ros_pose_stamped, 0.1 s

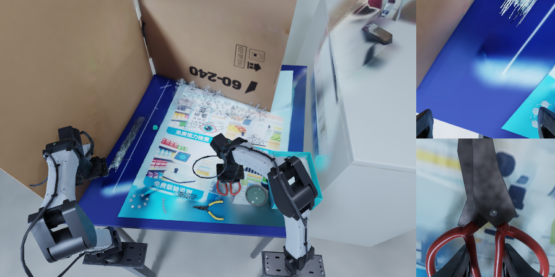R 292 -79 29, 0 1 -100, 10 -100 -1, 28. L 225 413 135, 14 7 -99, 41 -91 0, 84. Camera -154 -13 972, 57 2 -82, 6 -100 1
right_pose: {position: {x: 0.2916, y: -0.0792, z: 0.0292}, orientation: {x: -0.999, y: -0.048, z: 0.000, w: 0.006}}
right_gripper: {position: 0.0278}
left_pose: {position: {x: 0.2245, y: 0.4132, z: 0.1346}, orientation: {x: -0.975, y: -0.210, z: -0.075, w: 0.018}}
left_gripper: {position: 0.0839}

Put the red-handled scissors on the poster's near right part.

right_pose: {position: {x: 0.2924, y: -0.0799, z: 0.0188}, orientation: {x: -0.999, y: -0.040, z: 0.003, w: -0.005}}
right_gripper: {position: 0.0226}
left_pose: {position: {x: 0.2247, y: 0.4133, z: 0.1345}, orientation: {x: -0.975, y: -0.210, z: -0.075, w: 0.018}}
left_gripper: {position: 0.0844}
